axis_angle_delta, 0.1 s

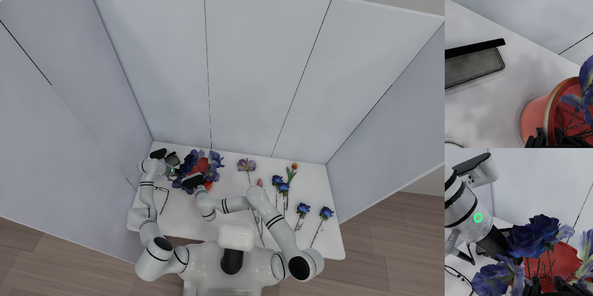R 412 184 230, 70 28 -66, 42 -90 6, 29. L 474 269 157, 34 -31 -88, 16 -91 38, 21. Camera -92 32 1361, 53 2 -85, 5 -100 1

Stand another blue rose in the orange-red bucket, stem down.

right position: -2.3 -1.4 1.5; rotation: -0.18 0.98 -0.07 2.1; gripper: 3.0
left position: 0.0 0.0 0.0; gripper: 0.0
